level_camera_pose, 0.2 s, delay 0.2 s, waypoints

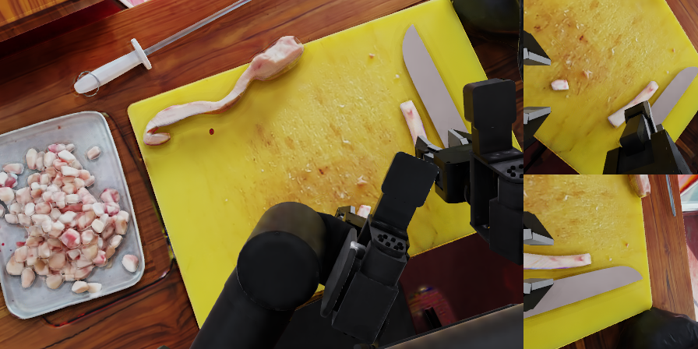R 244 745 193, -11 82 56, 98 -1 20, 37. L 141 742 82, 17 91 38, 92 -1 -40, 46. Camera 836, 0 98 20, 100 0 0
R561686298489582556598499520037 L535686270517591538592499460046

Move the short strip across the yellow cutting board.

R561689300489582557598499520032
